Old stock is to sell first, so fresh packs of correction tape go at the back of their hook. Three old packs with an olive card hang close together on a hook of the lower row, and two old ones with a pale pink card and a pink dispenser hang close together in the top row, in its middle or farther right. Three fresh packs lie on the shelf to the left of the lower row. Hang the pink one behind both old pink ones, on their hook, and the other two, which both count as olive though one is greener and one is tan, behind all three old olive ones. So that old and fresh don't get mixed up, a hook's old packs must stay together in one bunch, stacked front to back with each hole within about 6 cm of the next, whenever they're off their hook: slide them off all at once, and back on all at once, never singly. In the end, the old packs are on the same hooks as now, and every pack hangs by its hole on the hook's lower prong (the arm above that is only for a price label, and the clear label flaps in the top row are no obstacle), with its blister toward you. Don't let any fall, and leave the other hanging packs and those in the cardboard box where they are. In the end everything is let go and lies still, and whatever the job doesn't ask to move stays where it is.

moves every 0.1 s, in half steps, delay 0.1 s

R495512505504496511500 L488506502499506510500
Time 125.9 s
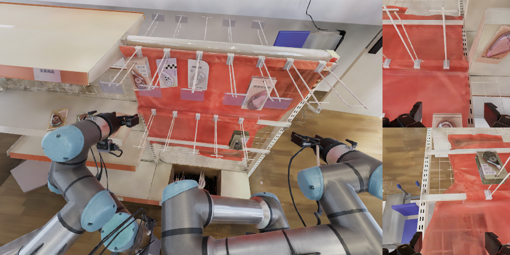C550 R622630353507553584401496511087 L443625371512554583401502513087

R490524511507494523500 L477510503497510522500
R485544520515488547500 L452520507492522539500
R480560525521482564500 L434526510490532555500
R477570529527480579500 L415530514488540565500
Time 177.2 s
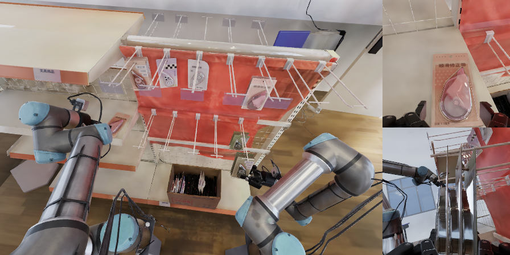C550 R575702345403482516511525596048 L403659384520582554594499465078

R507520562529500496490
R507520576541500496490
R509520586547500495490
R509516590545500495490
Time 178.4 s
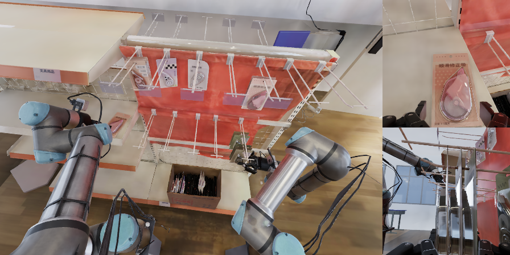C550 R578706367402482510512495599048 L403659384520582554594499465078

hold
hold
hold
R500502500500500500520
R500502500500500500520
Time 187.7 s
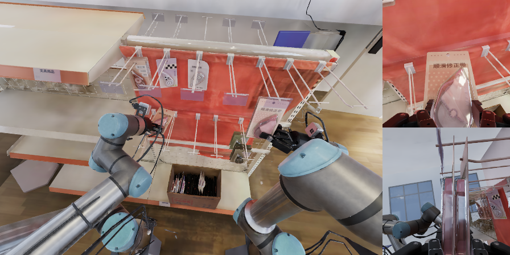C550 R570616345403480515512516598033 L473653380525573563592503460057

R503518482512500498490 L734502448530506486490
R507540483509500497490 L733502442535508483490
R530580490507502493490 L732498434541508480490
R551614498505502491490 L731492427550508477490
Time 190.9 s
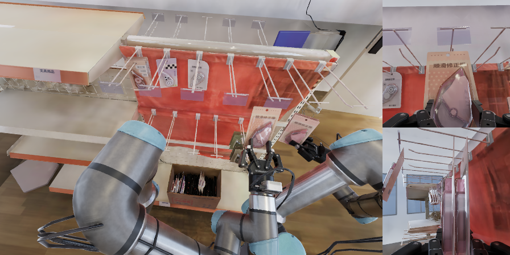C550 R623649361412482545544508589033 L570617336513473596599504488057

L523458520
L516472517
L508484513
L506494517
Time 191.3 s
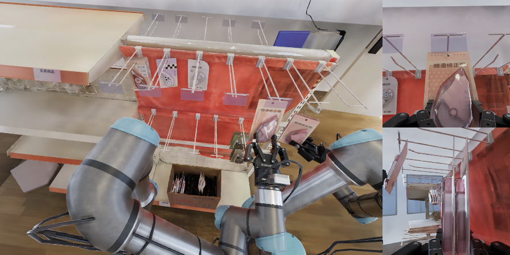C550 R623649361412482545544508589033 L573612339513473596599504488057

L503500521
L502506525
L502510529
L502508525
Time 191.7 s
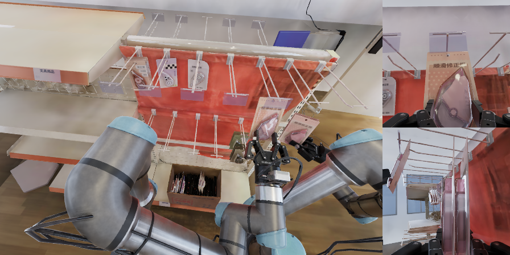C550 R623649361412482545544508589033 L574611341513473596599504488057

L501508518
L500504510
L499502506
hold
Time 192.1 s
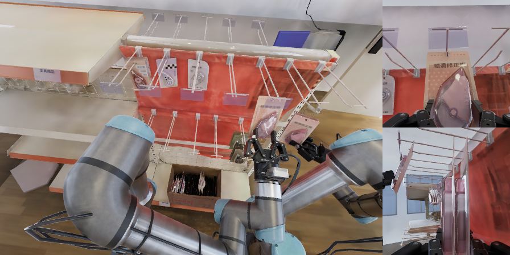C550 R623649361412482545544508589033 L574612343513473596599504488057

hold
hold
hold
hold
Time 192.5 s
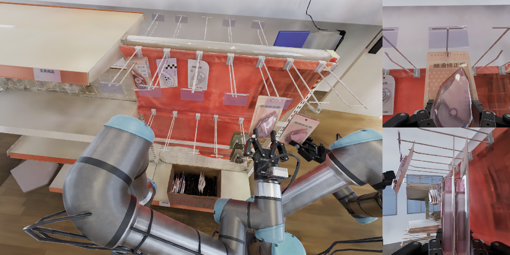C550 R623649361412482545544508589033 L574612343513474596599504488057

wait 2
L501504508
L502508516
L503510531
L506512543502500500490
L509512574508500499490
L513512601514500498490
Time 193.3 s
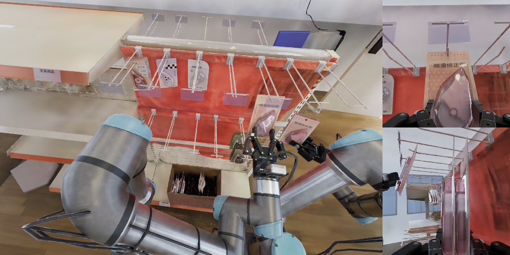C550 R623649361412482545544508589033 L574614347513473595599504488057

L514512625519500497490
L516512640523502497490
L516512650523502497490
L518514652524502500490
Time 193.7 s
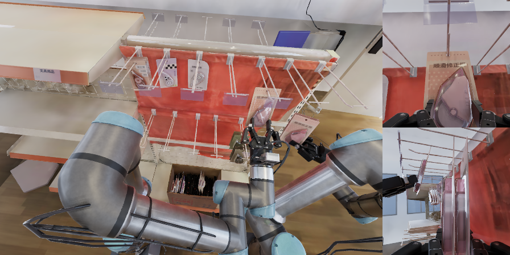C550 R623649361412482545544508589033 L576615360512466593599504488057

L516512626518502499490
L512510597512502500490
L509508562506502499522
L507504535504500501522
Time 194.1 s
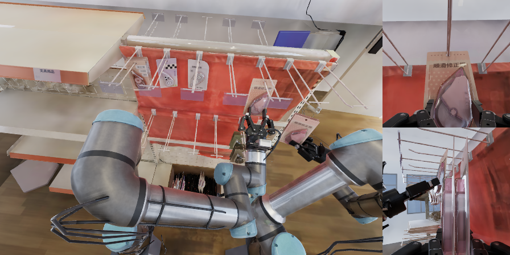C550 R623649361412482545544508589033 L577616376513459590599504488057

L505502519502500500522
L505502509500500500522
L499510478500500500514
L496516449
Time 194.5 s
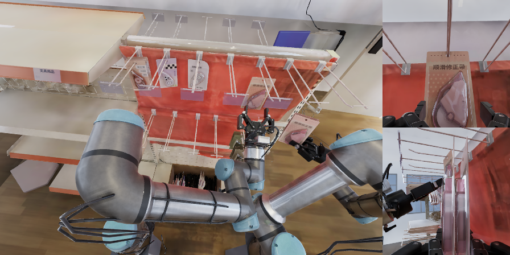C550 R623649361412482545544508589033 L578616379513458590599504488079

R479486493500494500490 L475532407498504500500
R455472487500490500490 L456542374496508501500
R409446472500480498490 L415566378490518500500
R370424460498470498490 L382588393484526500500
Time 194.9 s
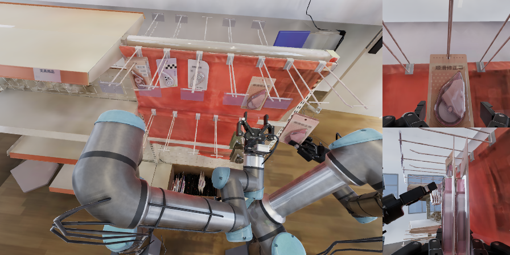C550 R621648361412482543543508590033 L575620370514458590599504487079

R338418449498462498490 L354612420480530501500
R317418440498458498490 L337628441476532500500
R307432427500458498490 L340634462478530501500
R305446414502460498490 L346632475478526501500
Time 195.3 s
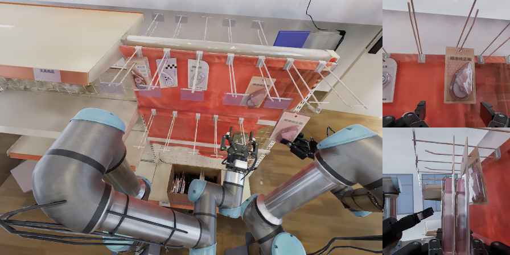C550 R603639355406483531530508595033 L559632359524465591597503475079

R319436414502468502490 L375612485482520499500
R333424416501474504490 L400592493486516500500
R369404442499484508490 L434562496492510501500
R402388465497490510490 L460538498496506499500
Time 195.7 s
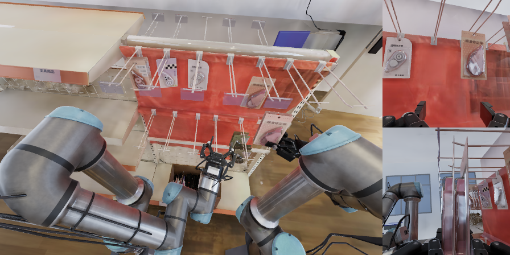C550 R581630346403483517516508598033 L543645357533473590594501466079

R436400484497494508490 L480522499
R460416496497496506490 L490510499
R478444499 L496504499
R488466500
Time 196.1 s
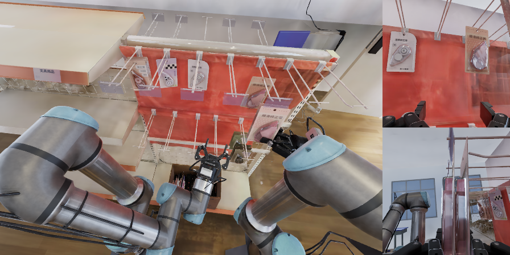C550 R571619343403480514512509599033 L540649357534474590593500464079

R494482501
R498490502
R500496502
hold
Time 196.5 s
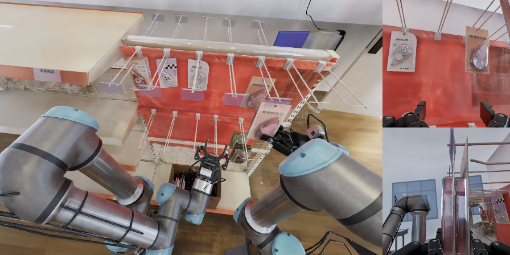C550 R570615343403479513511510599033 L539649357535474590593500464079

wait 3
R501502504
R500502510
R500504512496502501490
R500502512494500501490
R501502508488500502490
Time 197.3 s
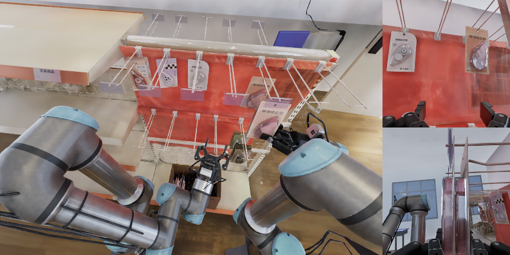C550 R570615344403480513512510599033 L540649357535474590593500464079

R501500506481500503490
R501500504473500504490
R502500502467500503490
R503504509471500504490
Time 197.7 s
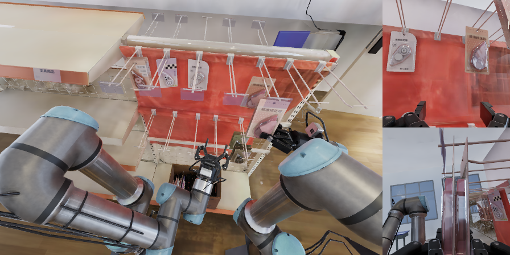C550 R570615345403480515511517598033 L540649357535474590593500464079

R504508517475500502490
R504516539500500500490
R507522560521500497490
R510524582545500495490
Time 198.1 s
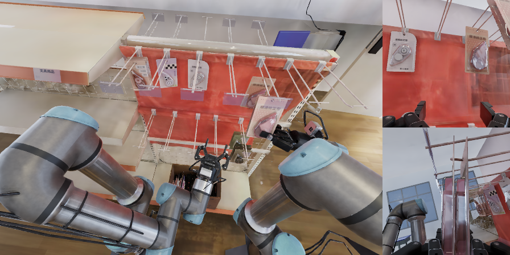C550 R571616347403480517511525596033 L540649357535474590593500464079

R512524599562500493490
R510518597555500494490
R509514588545500497490
R507508572529500498490
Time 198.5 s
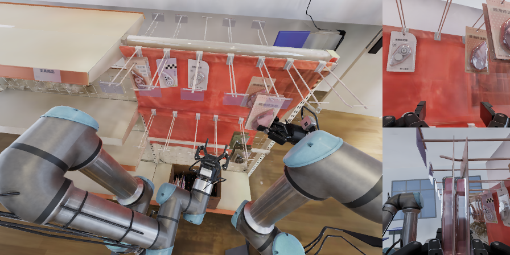C550 R572619357403480512512505599033 L540649357535474590593500464079

R506504557516500498490
R504502539508500499490
R503502523
R502502512
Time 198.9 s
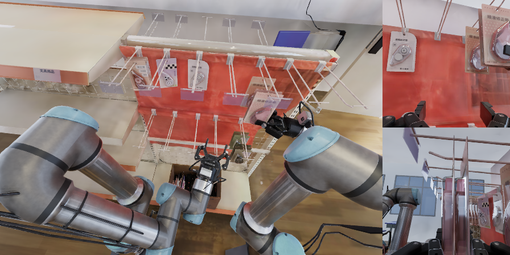C550 R573619365403479510512495599033 L540649357535474590593500464079

R501502506
hold
hold
hold
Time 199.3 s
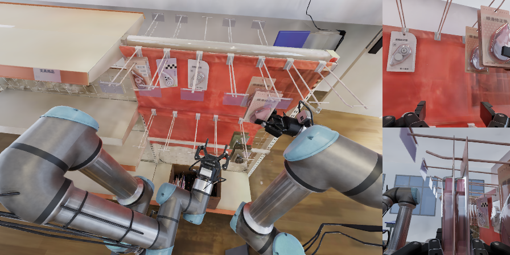C550 R573620366403479510512495599033 L540649357535474590593500464079

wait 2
R500500500500500500519
R500502500500500500519
R500502500500500500519
R500502500500500500519
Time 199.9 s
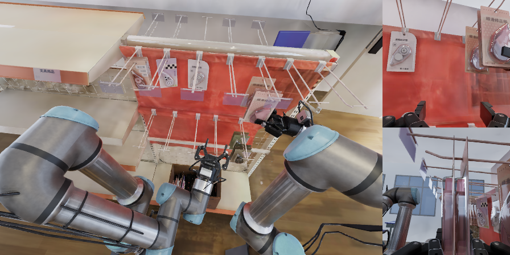C550 R573620366403479510512495599034 L540649357535474590593500464079

R516504498500500500516
R533508495
R574516491
R609522488
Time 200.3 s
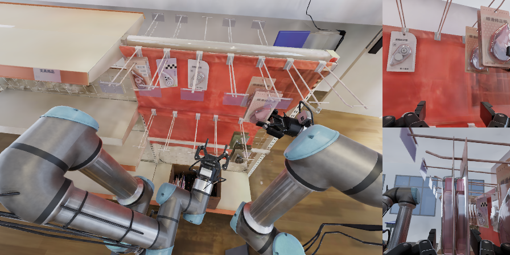C550 R575620366403479510512495599052 L540649357535474590593500464079

R628526485
R636528484
R617526485
R597522488
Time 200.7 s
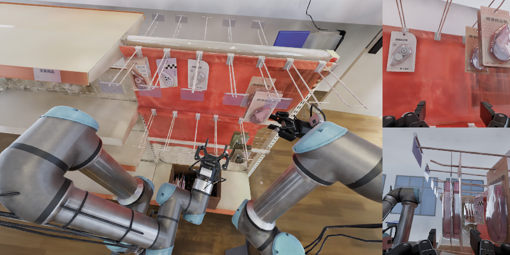C550 R588623364403479510512495599052 L540649357535474590593500464079

R564514491
R539508494
R521504497
R510502498
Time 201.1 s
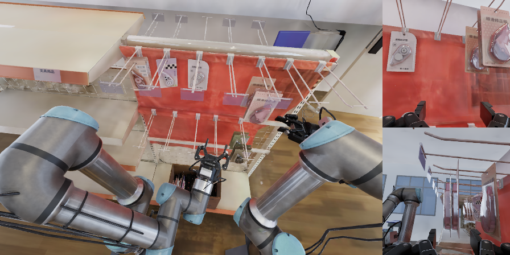C550 R597625363403479510512495599052 L540649357535474590593500464079

R506500499
hold
hold
hold
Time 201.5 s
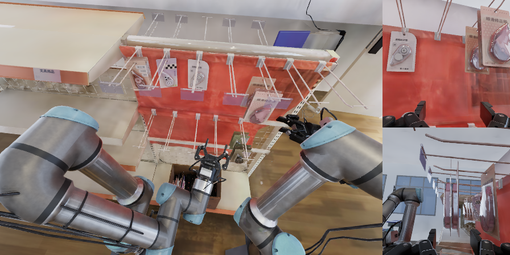C550 R599625363403479510512495599052 L540649357535474590593500464079

hold
hold
hold
hold
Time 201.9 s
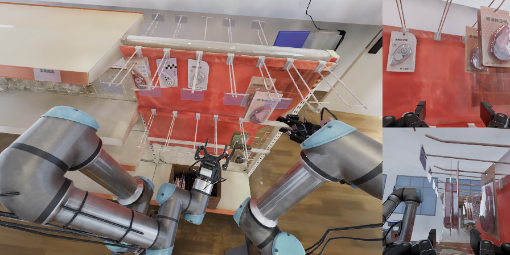C550 R599625363403479510512495599052 L540649357535474590593500464079

hold
hold
hold
hold
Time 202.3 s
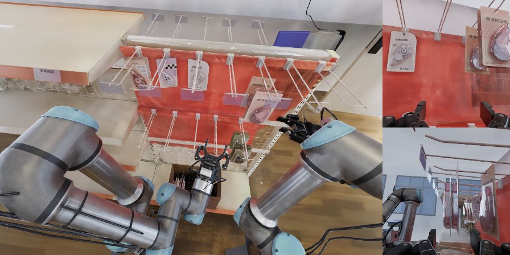C550 R599625363403479510512495599052 L540649357535474590593500464079

hold
hold
hold
hold
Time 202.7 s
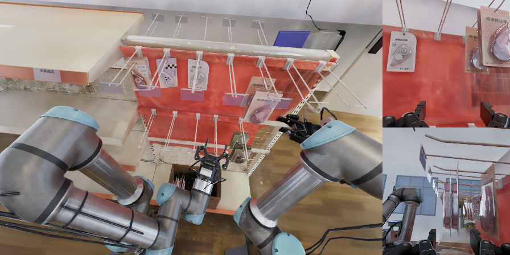C550 R599625363403479510512495599052 L540649357535474590593500464079

done
